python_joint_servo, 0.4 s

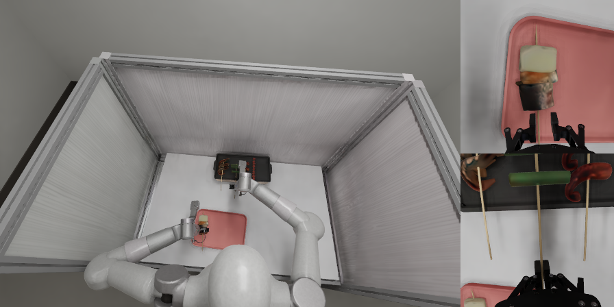R joints 69 13 -80 -70 144 32 -70, 500 25 114, 20 16 -97, 3 -99 -15, 3. L joints -30 69 65 -130 -134 20 67, 253 197 67, 13 -13 -98, 15 -98 15, 20. Camera 77 45 1312, 48 2 -88, 8 -100 2
right.servo_j([1.209, 0.227, -1.400, -1.230, 2.511, 0.560, -1.224])
right.gripper.move(0.003)
left.servo_j([-0.531, 1.196, 1.135, -2.269, -2.333, 0.342, 1.164])
left.gripper.move(0.020)

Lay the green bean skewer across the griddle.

right.servo_j([1.217, 0.098, -1.328, -0.952, 2.495, 0.727, -1.215])
right.gripper.move(0.000)
left.servo_j([-0.538, 1.147, 1.159, -2.285, -2.372, 0.327, 1.277])
